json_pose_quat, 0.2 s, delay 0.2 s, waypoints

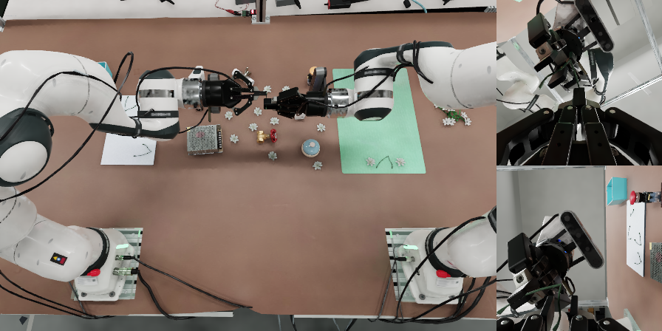R 411 -12 249, 2 100 0, -5 0 -100, 20. L 422 4 290, -2 -100 1, 85 -1 52, 3. Camera -53 25 1032, 33 3 -94, 0 -100 -3
{"right": {"position": [0.411, -0.012, 0.249], "rotation": [0.707, -0.707, 0.024, 0.011], "gripper": 0.020}, "left": {"position": [0.422, 0.004, 0.290], "rotation": [0.616, 0.618, 0.340, -0.351], "gripper": 0.003}}

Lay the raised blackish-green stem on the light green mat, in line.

{"right": {"position": [0.410, -0.011, 0.254], "rotation": [0.707, -0.707, 0.014, 0.006], "gripper": 0.000}, "left": {"rotation": [0.615, 0.618, 0.342, -0.351], "gripper": 0.000}}
